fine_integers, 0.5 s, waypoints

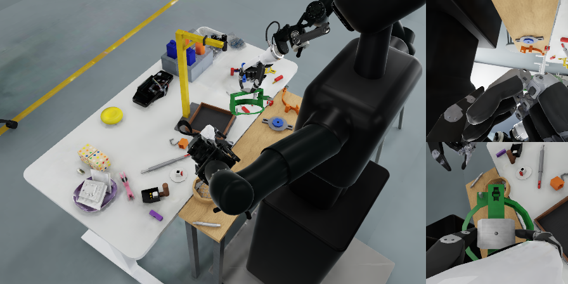R 359 -23 268, -12 76 -64, 89 -21 -41, 47, tips -14 111 193, -15 183 201, -26 128 150, -48 134 143, -69 139 137. L 280 182 239, -34 -85 -41, 94 -28 -20, 31, tips 57 129 192, 60 183 201, 60 135 146, 80 139 136, 101 145 128. Camera -145 775 1143, 40 -48 -78, -77 -64 0
35855,-2316,26820,-19257,-12604,-4486,4706,-1449,11100,19289,-1494,18282,20058,-2630,12755,14971,-4773,13387,14346,-6882,13925,13731,28045,18164,23939,17378,14750,-13122,3124,5724,12934,19224,6007,18326,20130,5975,13537,14610,7971,13928,13622,10060,14465,12829

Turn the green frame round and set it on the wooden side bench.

35833,-2297,26831,-19241,-12609,-4479,0,-1448,11099,19289,-1499,18250,20060,-2630,12755,14971,-4773,13387,14346,-6882,13925,13731,26598,18502,23274,17456,14465,-13218,3681,5722,13018,19207,6009,18255,20122,5975,13537,14610,7971,13928,13622,10060,14465,12829
